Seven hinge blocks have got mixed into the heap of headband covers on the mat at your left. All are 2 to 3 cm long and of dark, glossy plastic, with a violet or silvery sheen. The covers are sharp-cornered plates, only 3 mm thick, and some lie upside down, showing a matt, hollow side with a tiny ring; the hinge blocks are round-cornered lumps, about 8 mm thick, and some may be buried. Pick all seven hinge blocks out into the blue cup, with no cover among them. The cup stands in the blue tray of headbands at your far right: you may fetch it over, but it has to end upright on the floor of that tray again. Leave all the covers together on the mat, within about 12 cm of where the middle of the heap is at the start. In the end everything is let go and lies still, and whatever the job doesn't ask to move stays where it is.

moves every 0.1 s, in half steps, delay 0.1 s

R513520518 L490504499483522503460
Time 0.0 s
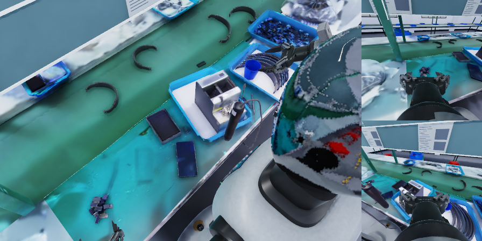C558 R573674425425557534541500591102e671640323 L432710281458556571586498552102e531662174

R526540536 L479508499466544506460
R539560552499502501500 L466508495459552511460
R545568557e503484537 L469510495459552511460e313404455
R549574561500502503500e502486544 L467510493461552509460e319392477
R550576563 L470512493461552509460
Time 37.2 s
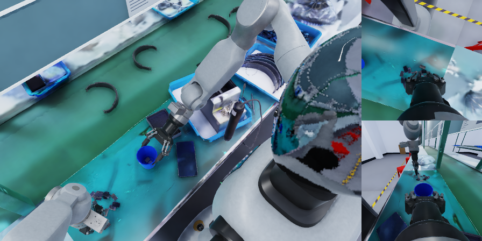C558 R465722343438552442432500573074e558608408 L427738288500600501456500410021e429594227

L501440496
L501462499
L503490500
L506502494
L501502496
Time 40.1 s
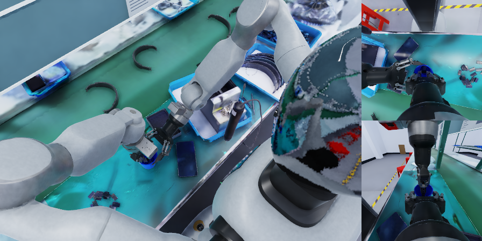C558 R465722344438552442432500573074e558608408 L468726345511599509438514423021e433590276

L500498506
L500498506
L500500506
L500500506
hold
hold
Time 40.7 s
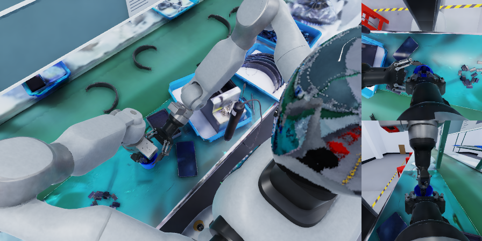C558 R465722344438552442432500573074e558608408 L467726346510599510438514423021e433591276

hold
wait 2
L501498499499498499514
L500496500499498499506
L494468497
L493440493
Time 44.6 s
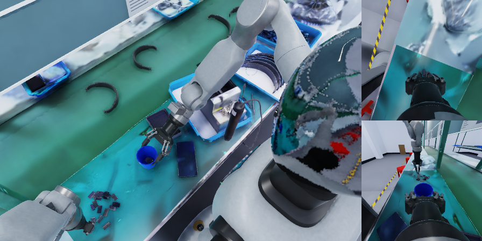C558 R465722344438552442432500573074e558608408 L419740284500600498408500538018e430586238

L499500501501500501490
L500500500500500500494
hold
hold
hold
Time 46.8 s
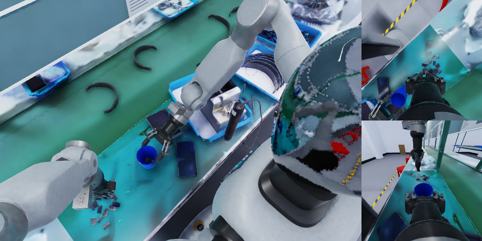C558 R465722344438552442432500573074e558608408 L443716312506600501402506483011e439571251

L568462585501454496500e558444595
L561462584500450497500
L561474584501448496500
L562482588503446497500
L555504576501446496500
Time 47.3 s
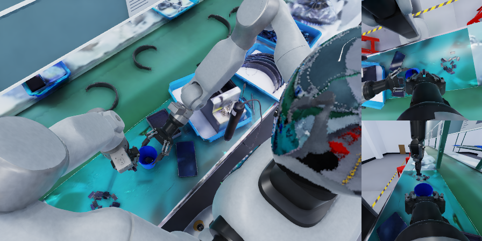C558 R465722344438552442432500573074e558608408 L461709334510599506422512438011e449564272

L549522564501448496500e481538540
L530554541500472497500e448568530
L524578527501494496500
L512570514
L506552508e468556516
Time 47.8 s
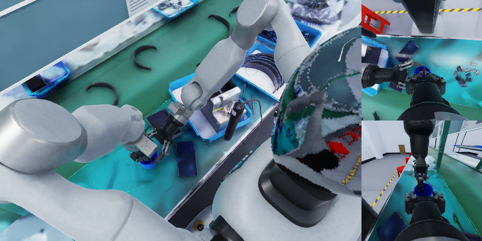C558 R465722344438552442432500573074e558608408 L470722343511599508438514422011e446573283

L500526506e472538498
L501506504
L500498506
L499498504
hold
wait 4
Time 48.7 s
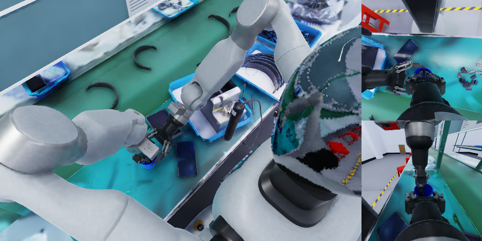C558 R465722343438552442432500573074e558608408 L469725344511599509439514422011e443578284

hold
L500498500501500501520
L500498500500500500520
L499472496500500500514
L493446490e488482452
L480430478497490500500e485474430
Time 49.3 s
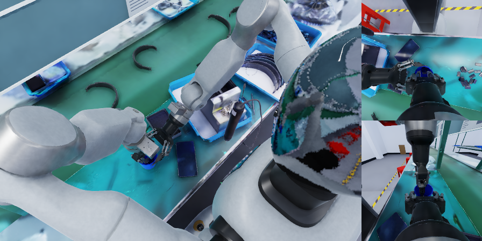C558 R464722343438552442432500573074e558608408 L468720343510599509439513422029e443576280

L470426474497480500500
L448454461496458501500
L434488447494442503500
L421518432493438502500
L417528433493440502500e469526440
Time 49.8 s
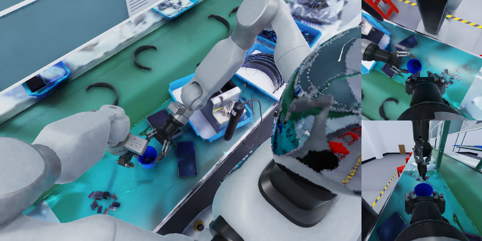C558 R464722344438552442432500573074e558608408 L454711333506599508475510404029e439573263

L410544426492440500500e465538444
L410554429493442502500
L406558428493444502500
L407556429493446502500
L406556431494446503500
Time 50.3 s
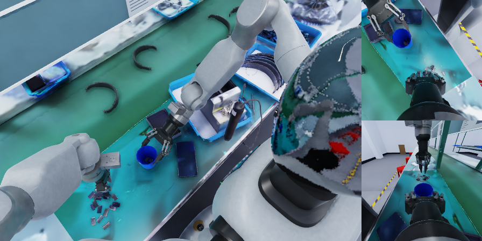C558 R464722344438552442432500573074e558608408 L431724314503600503527503404029e432581251

L408554433494448503500e474552452
L426544445496458501500e480546461
L444532460497468500500
L469514481499484501500
L486506492
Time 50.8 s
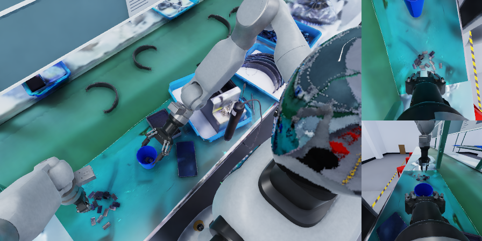C558 R464722344438552442432500573074e558608408 L415734302501600500557500418029e428590244

hold
hold
L509512508
L516524515
L514526511
L504522504
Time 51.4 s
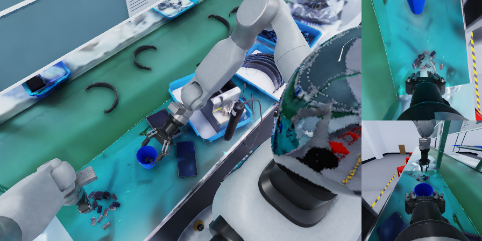C558 R464722344438552442432500573074e558608408 L417738303501600501557500418029e427592246

L497516500
L497510503
L499504504
hold
hold
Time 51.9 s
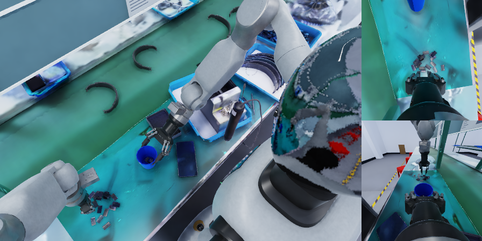C558 R464722344438552442432500573074e558608408 L416740303501600500557500418029e426594248

hold
L500500503499502501487
L500500503499502501487
L500500500500500500491
hold
hold
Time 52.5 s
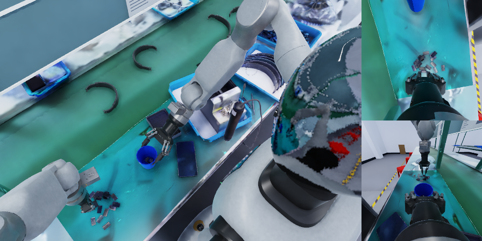C558 R464722344438552442432500573074e558608408 L417740304501600500557500418021e427593248

hold
L500488500500500500506
L500476500
L500454500
L501440496
L500460500
L501490499
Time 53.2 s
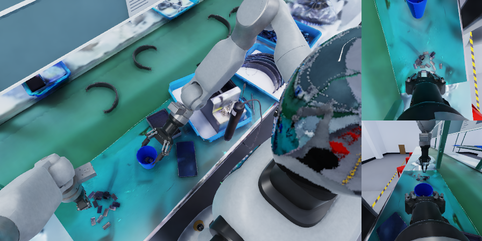C558 R465722344438552442432500573074e558608408 L416730304500600501557501418021e428589244

L504502496
L504502496
L504502496
L501502496
hold
hold
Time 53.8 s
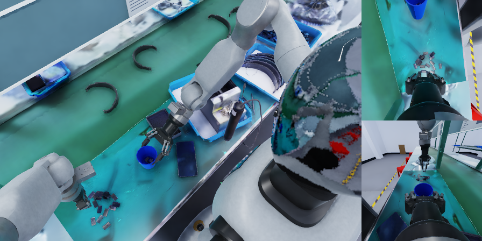C558 R465722344438552442432500573074e558608408 L416730304501600500557500418021e429587245

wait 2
L530480526503522500500
L560462553506542500500
L579448574507554498500
L583446575507558498500
L583444575506558500500
L585444574506558500500
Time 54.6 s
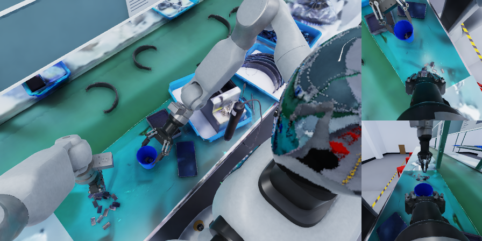C558 R465722344438552442432500573074e558608408 L434719320503600504515504401021e432580252

L580450572507560498500e513484530
L576456571507562498500e509492528
L579470574507562498500
L585478577508560500500
L573500568508558500500
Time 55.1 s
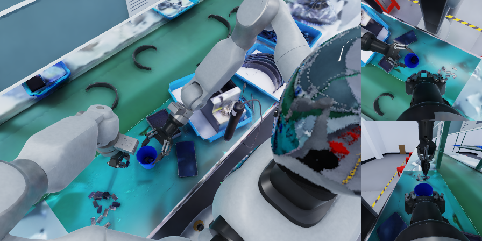C558 R465722344438552442432500573074e558608408 L455709338507599508460510409021e436578263

L565518560507558498500
L543554539503532497500
L524578527501508499500
L511574511e486552540
L507554507e489542526
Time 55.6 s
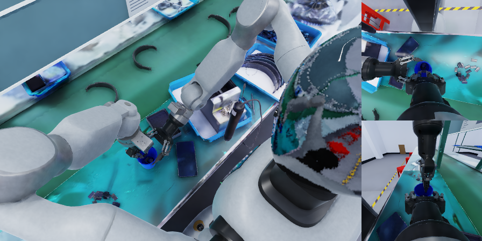C558 R465722344438552442432500573074e558608408 L465723346510599508439513422021e436583277

L503524508
L502506507
L502498507
L502498507
L501498504
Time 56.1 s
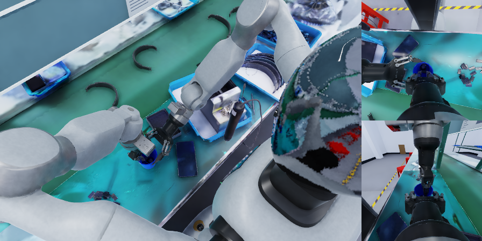C558 R465722344438552442432500573074e558608408 L465726347510599508439513422021e435588279

hold
hold
hold
L500498500500500500514
L500496500500500500509
L497472497500500500505
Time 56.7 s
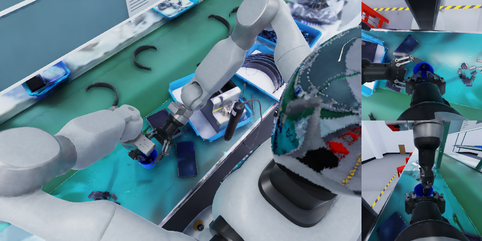C558 R465722344438552442432500573074e558608408 L465726348510599509439513422030e435586277

L496450493
L483430480501508501500
L475422465500516503500
L458452443499536504500
L448490422497554506500
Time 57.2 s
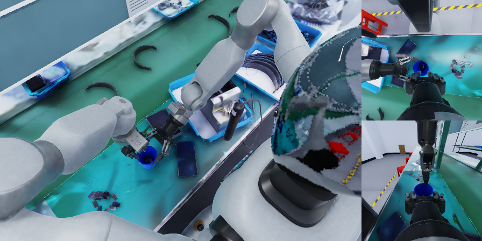C558 R465722344438552442432500573074e558608408 L460710342509599508426512434030e435581266

L446524412496556507500
L452538420496556507500
L458558420494556506500
L459570421496556504500
L461574420496554504500e482538461
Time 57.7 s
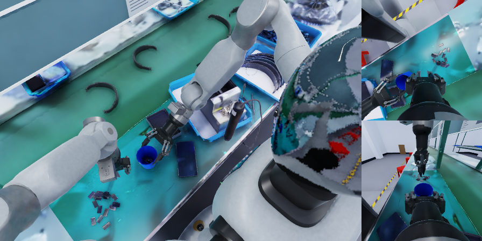C558 R465722344438552442432500573074e558608408 L445721322503600502402503483030e429587251

L461574423496552504500e493518479
L467558437496542504500
L477546449497530503500
L487524476499516501500e504488513
L498508487e507482518
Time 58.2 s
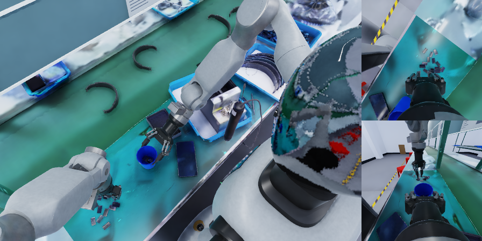C558 R465722344438552442432500573074e558608408 L438735308500600500401500517030e427592246

L496498499
L499502496
L499502496
hold
hold
hold
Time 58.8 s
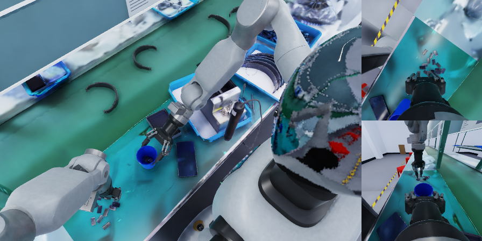C558 R465722344438552442432500573074e558608408 L437734308499600499402499517030e428590249

hold
L500506503
L499514504
L500520503e509484545
L500520503e514476555
L494516497
L496516496
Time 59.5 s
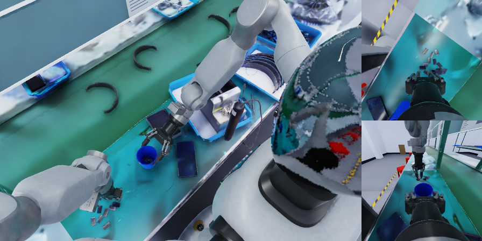C558 R465722344438552442432500573074e558608408 L437738309499600500401500517030e429588256

L497510489e512482531
L497502480e517470528
L497500483
L503506491
L501506499e506494520
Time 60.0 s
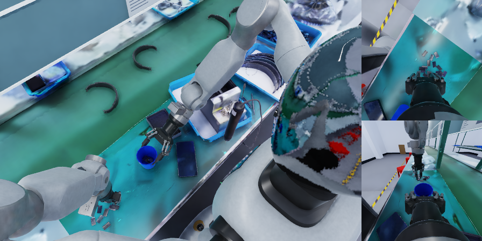C558 R465722344438552442432500573074e558608408 L437740306499600499401500517030e431585260

Le506492517
hold
hold
hold
L500498500500500500486
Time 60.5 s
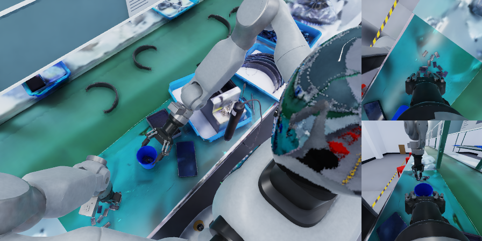C558 R465722344438552442432500573074e558608408 L437740306500600499401500517030e431585262

L500498500500500500486
L501500499500500500490
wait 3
L503496503500500500506
L503492506
L502480507
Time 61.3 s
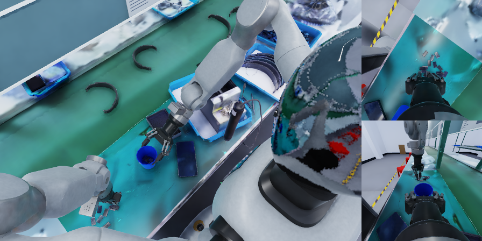C558 R465722344438552442432500573074e558608408 L437740306499600499401500517020e432583262

L502468507e521464512
L503456506e530450509
L500450500
L501470499
L503490500
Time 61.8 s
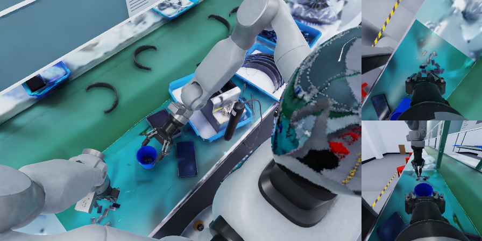C558 R465722344438552442432500573074e558608408 L437730307499600500401499517020e436576261

hold
hold
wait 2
L520474525500476497500
L539450552501454493500
L546434573504448493500
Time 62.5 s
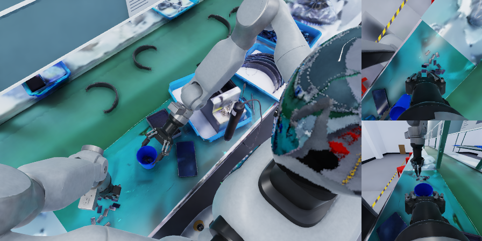C558 R465722344438552442432500573074e558608408 L442725312503600499400503499020e439572262

L548432571503444494500e553444540
L545436571504444496500e562442551
L539444569503444497500
L546458573503446494500
L552466587503448494500
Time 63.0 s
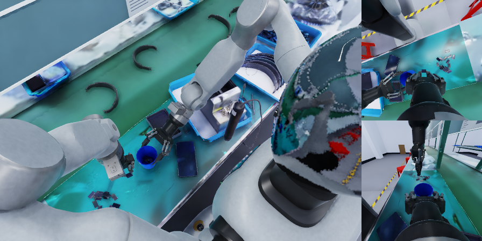C558 R465722344438552442432500573074e558608408 L456711329509599504416510447020e449564271

L552492581503448494500e503516540
L546514579503448497500e476540533
L539550549501470496500
L523572531
L510568513e457568525
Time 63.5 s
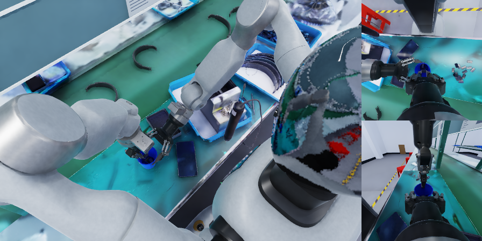C558 R465722344438552442432500573074e558608408 L467718345510599509439514422020e449569281

L506552508e452564506
L503526508
L503506506
L497498506
L497498503
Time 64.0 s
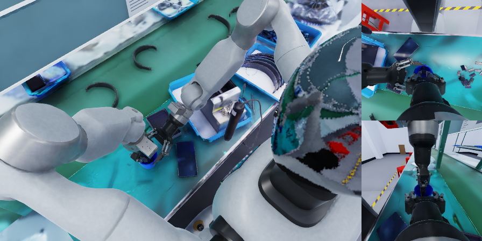C558 R465722344438552442432500573074e558608408 L468724346510599509439513422020e444578285

L497498503
L497498503
L499498504
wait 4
L500500500500500500514
L500498500500500500506
L497472497e485498469
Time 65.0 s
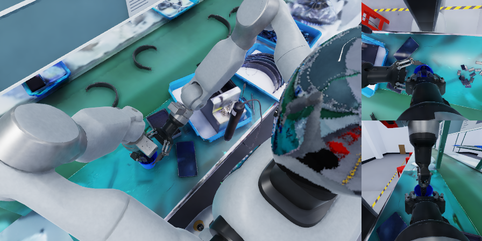C558 R465722344438552442432500573074e558608408 L467724346510599509439513422028e443577282

L494448494e485486452
L477434481500502500500
L460430461497506503500
L430470443496506504500
L417510433494508506500
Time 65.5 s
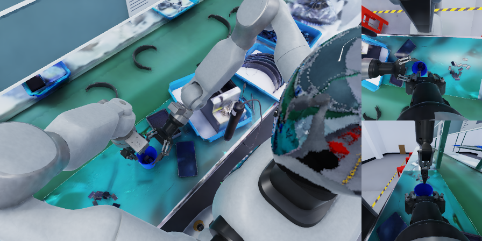C558 R465722344438552442432500573074e558608408 L458710340508599508435511425027e440574271

L421550429492508506500
L431568442493510507500e464546482
L435584443492508506500e462558494
L440586447492506506500
L454574458493506504500
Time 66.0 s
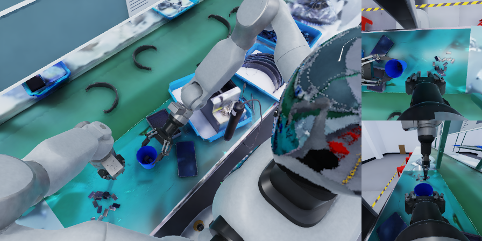C558 R465722344438552442432500573074e558608408 L439727325501600501429502430027e434581264

L466562467496504501500
L476546479
L486536483
L488518486
L484508482
